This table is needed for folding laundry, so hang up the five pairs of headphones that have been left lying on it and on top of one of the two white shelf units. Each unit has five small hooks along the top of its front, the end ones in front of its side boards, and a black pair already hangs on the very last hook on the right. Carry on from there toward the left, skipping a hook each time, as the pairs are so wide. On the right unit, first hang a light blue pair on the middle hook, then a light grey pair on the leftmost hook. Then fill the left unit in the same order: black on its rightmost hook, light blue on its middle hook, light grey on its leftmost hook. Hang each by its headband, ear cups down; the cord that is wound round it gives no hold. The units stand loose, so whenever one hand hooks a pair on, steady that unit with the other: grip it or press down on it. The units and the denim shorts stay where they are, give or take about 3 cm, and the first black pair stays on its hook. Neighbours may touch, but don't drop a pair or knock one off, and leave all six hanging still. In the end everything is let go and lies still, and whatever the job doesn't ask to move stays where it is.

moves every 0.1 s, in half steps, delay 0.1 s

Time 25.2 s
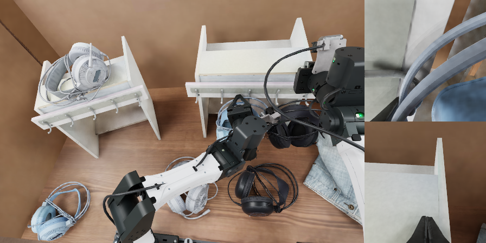C556 R567608362505533594600500495000 L524635357508513599526595485045

R499580508474502503500 L500514496497502506490
R499580508474502503500 L502514496497502506490
R499580508474502503500 L502514498
R499580508474502503500 L502512500
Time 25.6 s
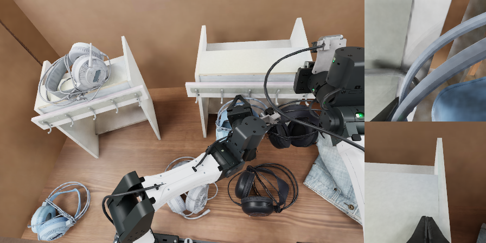C556 R567608362505533594600500495000 L524635357509513599525596485045

R499580508474502503500 L502512500
R499580508474502503500 L502510500498500502524
R499580508474502503500 L502510500498500502524
R499580508474502503500 L502508500500500502520
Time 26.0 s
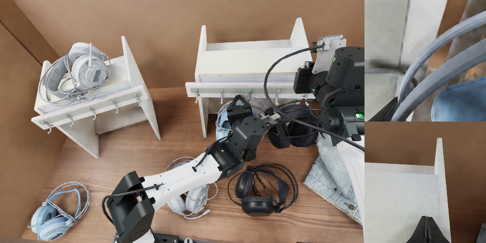C556 R567608362505533594600500495000 L524637357509515598522596483057

R499580508474502503500 L506484501505500491500
R499580508476502503500 L504482502505500491500
R499580508474502503500 L504486502503500494500
R499582508474502503500 L502488486
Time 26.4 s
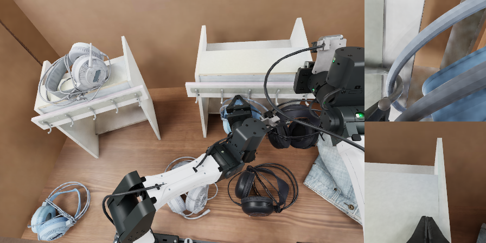C556 R567608362505533594600500495000 L524638357509515598520596483068

R499580508474502503500 L501486472
R499580508474502503500 L497484454
R499580508474502503500 L488480443501498494500
R499580508476502503500 L474482427496494486500
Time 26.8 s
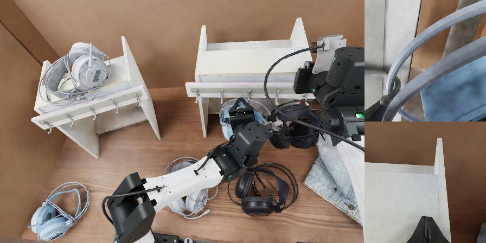C556 R567608362505533594600500495000 L526638353511515598519597483068

R499580508476502503500 L463482418493488477500
R499580508474502503500 L458484428493484473500
R499580508474502503500 L448496453490478461500
R499580508476502503500 L435502477487470453500
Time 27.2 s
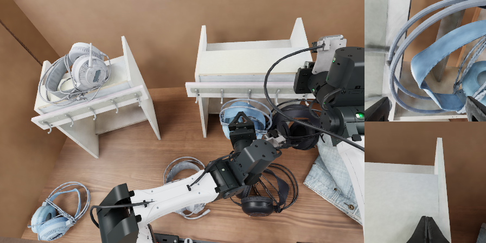C556 R567608362505533594600500495000 L524640340511522597521595477068

R499580508476502503500 L425504492486466443500
R499582508474502503500 L424500503487464437500
R499582508474502503500 L421500511487462435500
R499580508476502503500 L417506517487460437500
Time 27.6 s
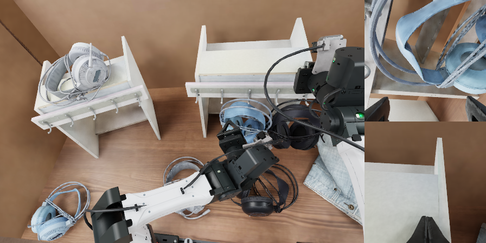C556 R567608362505533594600500495000 L515645337503532595539587470068

R499580508476502503500 L420508519487458439500
R499582508474502503500 L421510517485460441500
R499582508474502503500 L419510517485458441500
R499580508474502503500 L419506515487458441500
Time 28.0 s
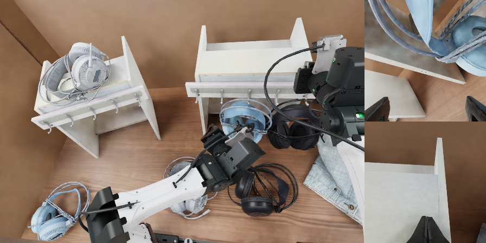C556 R567608362505533594600500495000 L503651340492543590561573471068

R499580508476502503500 L419504511488458443500
R499580508476502503500 L418508507486458445500
R499582508474502503500 L420514503484458449500
R499580508474502503500 L422518501482460452500
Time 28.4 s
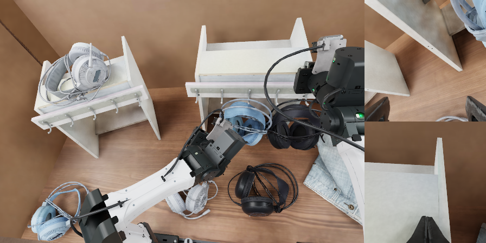C556 R567608362505533594600500495000 L491655341484555582580555478068

R499580508474502503500 L425520496480460452500
R499580508476502503500 L427520492479462454500
R499580508476502503500 L434518487479462454500
R499582508474502503500 L442520484479464456500
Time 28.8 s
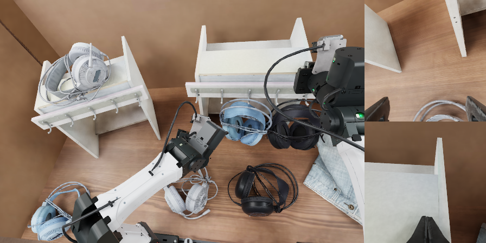C556 R567608362505533594600500495000 L479660341481569570592537489068

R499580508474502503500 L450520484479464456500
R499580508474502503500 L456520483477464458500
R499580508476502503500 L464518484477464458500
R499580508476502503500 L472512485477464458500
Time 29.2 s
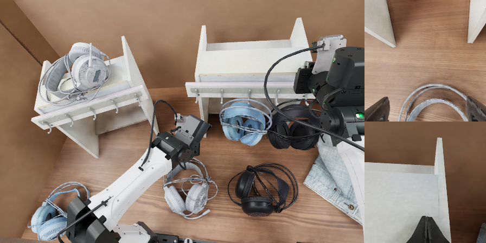C556 R567608362505533594600500495000 L471666339483581556598519502068

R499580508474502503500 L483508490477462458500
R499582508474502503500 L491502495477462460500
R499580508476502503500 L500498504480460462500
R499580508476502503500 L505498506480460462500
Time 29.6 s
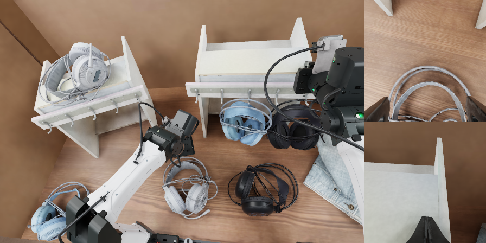C556 R567608362505533594600500495000 L467670336489592539598504518068

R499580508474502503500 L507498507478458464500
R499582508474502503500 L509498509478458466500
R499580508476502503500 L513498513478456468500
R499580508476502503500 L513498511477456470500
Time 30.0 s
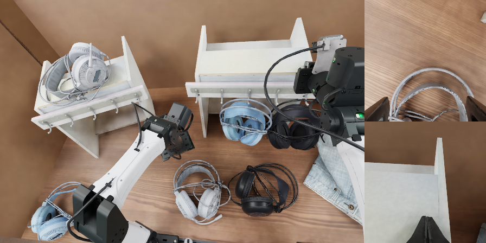C556 R567608362505533594600500495000 L467673335497597522593495537068

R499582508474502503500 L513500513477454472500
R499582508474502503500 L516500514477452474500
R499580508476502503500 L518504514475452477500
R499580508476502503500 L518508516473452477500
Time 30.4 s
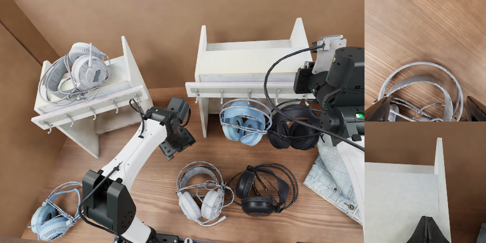C556 R567608362505533594600500495000 L470676336504600507582492556068

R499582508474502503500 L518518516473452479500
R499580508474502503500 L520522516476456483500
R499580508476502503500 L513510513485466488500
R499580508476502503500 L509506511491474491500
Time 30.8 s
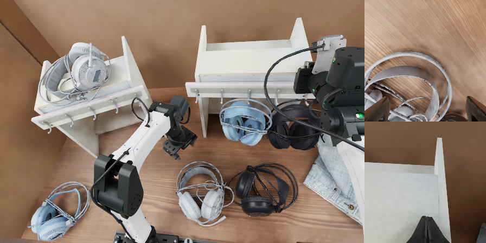C556 R567608362505533594600500495000 L473682336512599493569497572068

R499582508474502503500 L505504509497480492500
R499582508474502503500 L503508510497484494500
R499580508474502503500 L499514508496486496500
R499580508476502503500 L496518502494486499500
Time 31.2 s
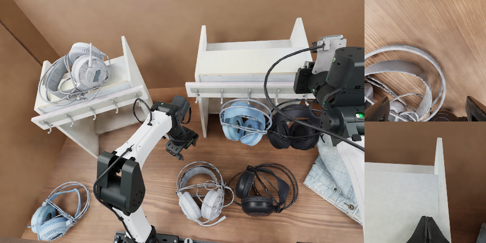C556 R567608362505533594600500495000 L475684337516598491564497577068

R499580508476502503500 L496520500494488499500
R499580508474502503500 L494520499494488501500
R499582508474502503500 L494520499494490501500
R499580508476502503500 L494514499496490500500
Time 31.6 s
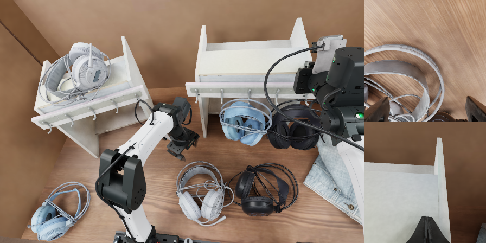C556 R567608362505533594600500495000 L476686337517598489561498579068

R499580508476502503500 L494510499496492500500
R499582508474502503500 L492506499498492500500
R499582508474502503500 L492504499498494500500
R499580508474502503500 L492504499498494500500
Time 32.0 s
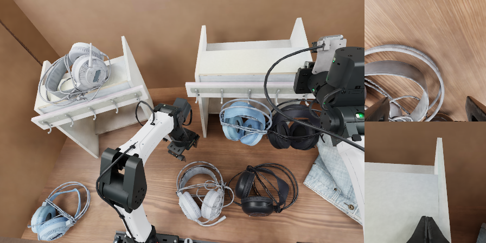C556 R567608362505533594600500495000 L476687337517598489560498580068

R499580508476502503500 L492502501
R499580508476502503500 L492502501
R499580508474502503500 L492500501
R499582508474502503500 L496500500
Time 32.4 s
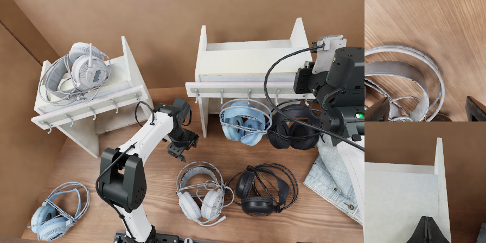C556 R567608362505533594600500495000 L475688337517598488558499581068

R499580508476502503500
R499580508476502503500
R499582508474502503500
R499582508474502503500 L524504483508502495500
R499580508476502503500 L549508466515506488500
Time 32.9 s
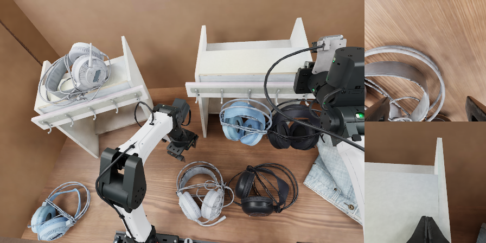C556 R567608362505533594600500495000 L475689337518598489558499582068

R499580508476502503500 L550500460515506488500
R499582508474502503500 L566494456515508486500
R499582508474502503500 L570502462515506486500
R499580508476502503500 L564510461509504491500
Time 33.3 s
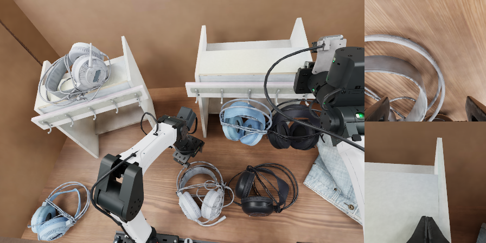C556 R567608362505533594600500495000 L482692332523597496559489580068

R499580508476502503500 L551528472498502500500
R499582508474502503500 L539542490491500507500
R499582508474502503500 L530544497489500509500
R499580508476502503500 L527548503493502509500
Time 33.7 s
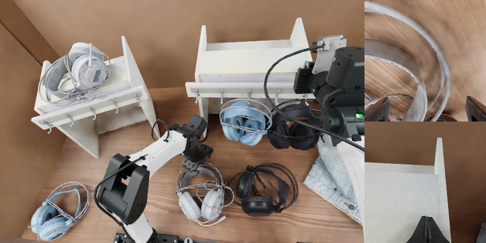C556 R567608362505533594600500495000 L489699327522597492560492580068

R499580508474502503500 L530532513500502504500
R499582508474502503500 L530526515
R499580508476502503500 L525516511
R499580508476502503500 L523512509504504502500
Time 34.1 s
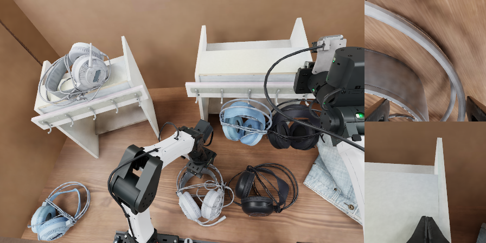C556 R567608362505533594600500495000 L491707327520597488560498580068

R499582508474502503500 L521512506502504504500
R499582508474502503500 L521516506
R499580508474502503500 L521512510
R499580508476502503500 L519510510504504502500
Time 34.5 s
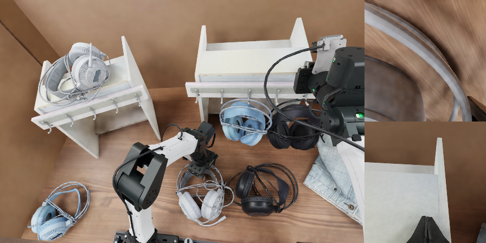C556 R567608362505533594600500495000 L492711326519597486560500580068

R499580508476502503500 L517506508
R499582508474502503500 L517504508
R499582508474502503500 L517500510506504501500
R499580508474502503500 L517498510506504501500
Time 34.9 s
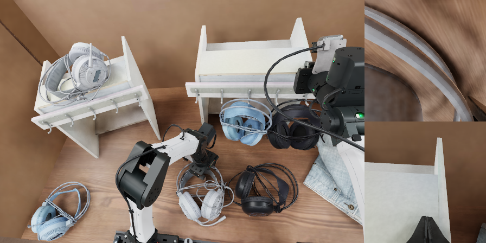C556 R567608362505533594600500495000 L492712326518597486560501580068

R499580508476502503500 L517498510506504501500
R499580508476502503500 L515496510506504501500
R499582508474502503500 L515494510506504501500
R499582508474502503500 L515492510506504501460
R499580508476502503500 L515490510506504501460
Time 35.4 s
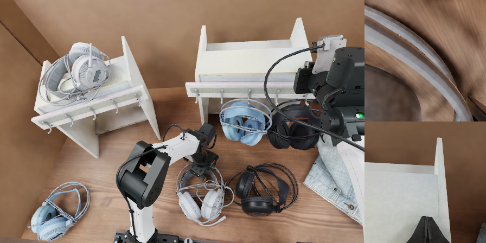C556 R567608362505533594600500495000 L493713326518597486560500580058

R499580508476502503500 L511492511506504501460
R499582508474502503500 L505494511506506501460
R499582508474502503500 L507492511504504500460
R499580508474502503500 L505494509504504502460
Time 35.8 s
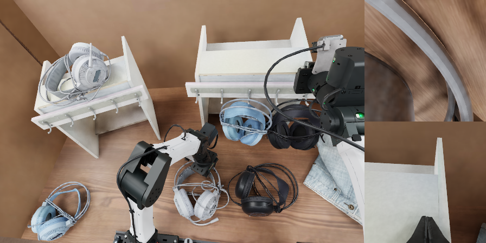C556 R567608362505533594600500495000 L494712326518597486559500581042

R499580508476502503500 L507492511506504499490
R499580508476502503500 L505494509504504500490
R499582508474502503500 L502496504
R499582508474502503500 L502496504
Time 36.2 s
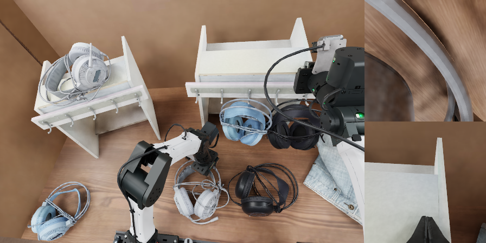C556 R567608362505533594600500495000 L494712327518598488560499580042

R499580508476502503500
R499580508474502503500
R499582508474502503500
R499580508476502503500 L500472496502500500490
R499580508476502503500 L497446494504500500490
R499582508474502503500 L498416496518504498490
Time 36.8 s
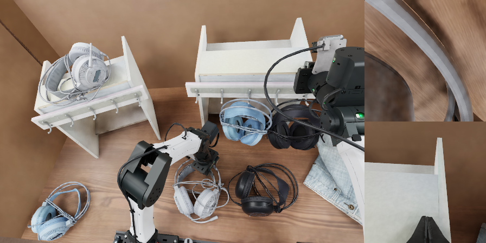C556 R567608362505533594600500495000 L494711327516598488561500579042

R499582508474502503500 L502390504533506492490
R499580508474502503500 L505392509545506491490
R499580508476502503500 L498414504546506495490
R499580508476502503500 L492444499542504499490
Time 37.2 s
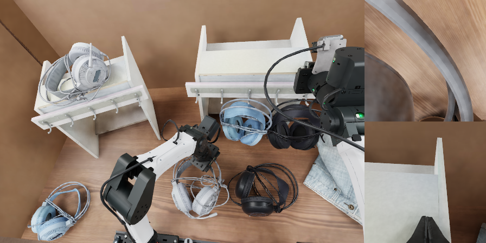C556 R567608362505533594600500495000 L496695330520598505564482575042

R499582508474502503500 L488458497542502501490
R499582508474502503500 L486454500544500501490
R499580508474502503500 L484448500546498501490
R499580508474502503500 L480444500546496501490
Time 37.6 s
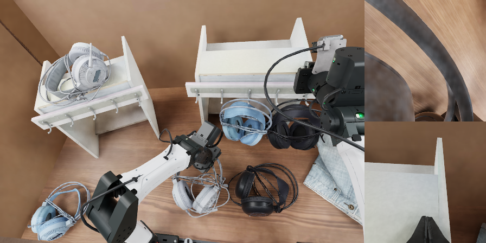C556 R567608362505533594600500495000 L497687331524593529565463566042

R499580508476502503500 L478442500548496501490
R499580508476502503500 L476438501548496501490
R499582508474502503500 L476436501549496503490
R499582508474502503500 L476434501551498502490
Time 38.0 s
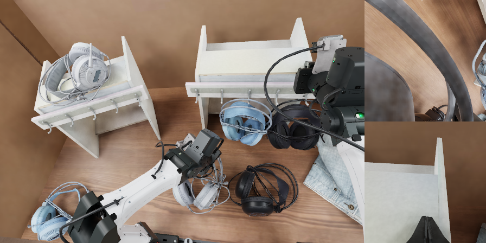C556 R567608362505533594600500495000 L498677332527581552564445554042

R499580508476502503500 L478434502551498502490
R499580508474502503500 L480436502551500502490
R499582508474502503500 L482436504551502504490
R499580508476502503500 L482438502551502504490
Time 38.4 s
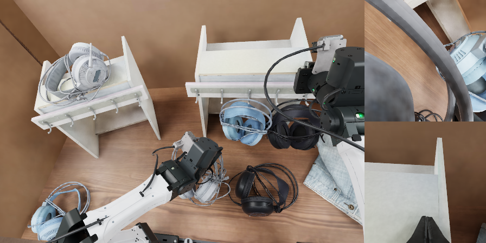C556 R567608362505533594600500495000 L499665333531563571562430536042

R499580508476502503500 L480436502551502504490
R499582508474502503500 L478434498551500504490
R499582508474502503500 L477434497551498506490
R499580508474502503500 L475432495551496506490
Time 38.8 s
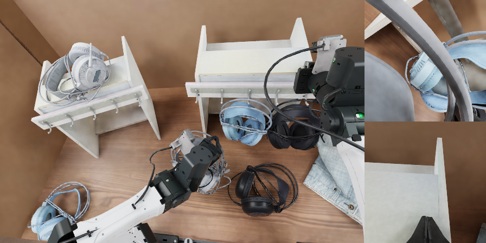C556 R567608362505533594600500495000 L500653333536540584559420513042

R499580508474502503500 L471432495551494506490
R499580508476502503500 L467430508547492507490
R499580508476502503500 L466428520543492507490
R499582508474502503500 L473450527529492509490
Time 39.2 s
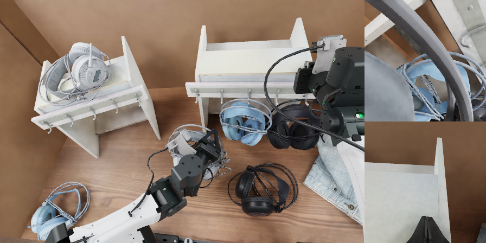C556 R567608362505533594600500495000 L499640334536515592555417491042

R499582508474502503500 L477476531517494510490
R499580508474502503500 L485492530507496509490
R499580508476502503500 L491488525507498505490
R499580508476502503500 L494476521508500501490
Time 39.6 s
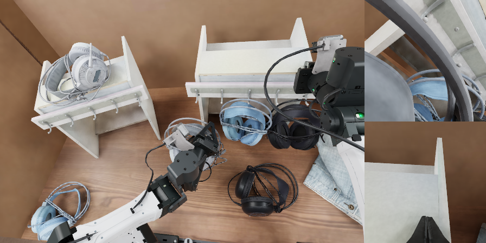C556 R567608362505533594600500495000 L497638339532509594559420488042

R499580508474502503500 L496466521508502499490
R499582508474502503500 L496462521510502497490
R499580508476502503500 L498458520509502495490
R499580508476502503500 L498462516510502497490
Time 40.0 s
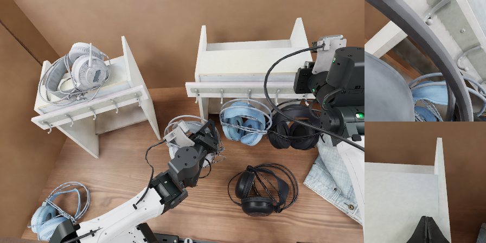C556 R567608362505533594600500495000 L497638341532510594560421488042

R499582508474502503500 L497464512510502497490
R499582508474502503500 L495464509510500497490
R499580508474502503500 L495464507509500495490
R499580508476502503500 L495462507509500495490
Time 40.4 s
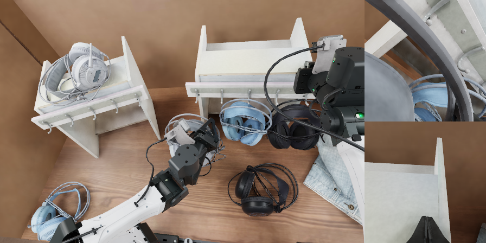C556 R567608362505533594600500495000 L497639342533510594560421488042

R499580508476502503500 L495462507509500495490
R499582508474502503500 L494470505508500497490
R499582508474502503500 L496482500
R499580508476502503500 L496488498
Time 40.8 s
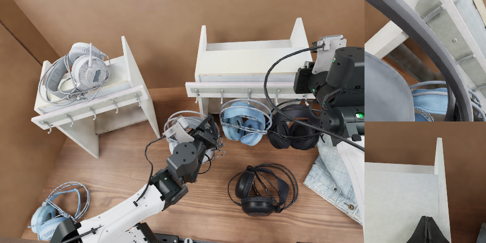C556 R567608362505533594600500495000 L497635343533507594559421485042

R499580508476502503500 L498490498
R499582508474502503500 L498490498
R499582508474502503500 L498490498
R499580508474502503500 L498492498
